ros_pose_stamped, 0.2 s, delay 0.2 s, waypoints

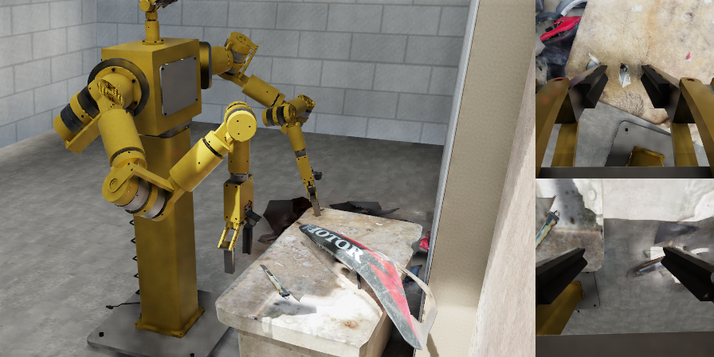R 425 -470 184, -2 0 -100, -2 -100 0, 91. L 413 294 21, 26 9 -96, 34 -94 0, 45. Camera 941 -1677 886, -32 88 -34, 94 34 0
right_pose: {position: {x: 0.4253, y: -0.4703, z: 0.1836}, orientation: {x: -1.000, y: 0.011, z: 0.010, w: 0.002}}
right_gripper: {position: 0.0910}
left_pose: {position: {x: 0.4130, y: 0.2941, z: 0.0211}, orientation: {x: -0.975, y: -0.170, z: -0.138, w: 0.025}}
left_gripper: {position: 0.0448}

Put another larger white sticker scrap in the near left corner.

right_pose: {position: {x: 0.4254, y: -0.4706, z: 0.1840}, orientation: {x: -1.000, y: 0.012, z: 0.010, w: 0.001}}
left_pose: {position: {x: 0.4112, y: 0.2926, z: 0.0467}, orientation: {x: -0.976, y: -0.169, z: -0.139, w: 0.018}}
left_gripper: {position: 0.0459}
